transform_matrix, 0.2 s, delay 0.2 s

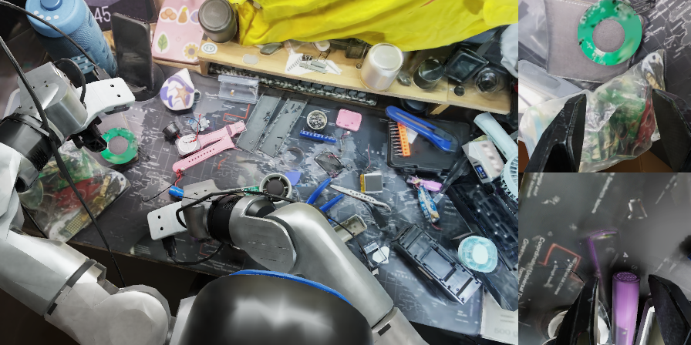R 160 146 17, -6 10 -99, 88 48 0, 34. L 246 355 121, -1 9 -100, -67 -74 -6, 44. Camera 86 26 737, 26 6 -96, 23 -97 0
right matrix: -0.479 0.876 -0.058 0.160 0.871 0.482 0.096 0.146 0.112 -0.005 -0.994 0.017; gripper: 0.034
left matrix: 0.739 -0.674 -0.011 0.246 -0.670 -0.737 0.088 0.355 -0.067 -0.057 -0.996 0.121; gripper: 0.044

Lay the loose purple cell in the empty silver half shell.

right matrix: -0.484 0.873 -0.059 0.160 0.868 0.488 0.096 0.146 0.112 -0.005 -0.994 0.017; gripper: 0.000
left matrix: 0.739 -0.673 -0.013 0.246 -0.670 -0.737 0.088 0.355 -0.069 -0.057 -0.996 0.120
